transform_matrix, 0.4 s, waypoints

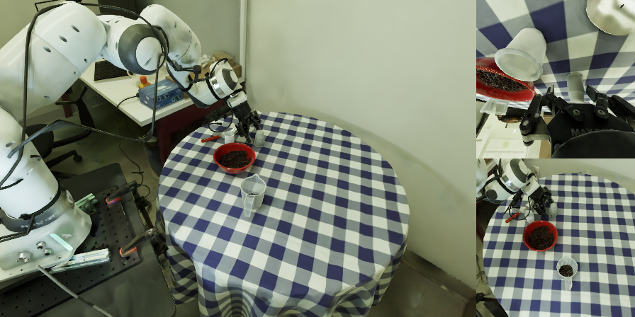R 727 122 40, 20 -53 -82, 92 40 -4, 80. Camera 194 -562 672, 41 64 -65, 84 -54 0
matrix: -0.349 0.915 0.201 0.727 0.744 0.402 -0.533 0.122 -0.569 -0.037 -0.822 0.040; gripper: 0.080

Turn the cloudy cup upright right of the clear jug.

matrix: -0.338 0.910 0.238 0.741 0.736 0.414 -0.536 0.122 -0.587 -0.006 -0.810 0.030; gripper: 0.065
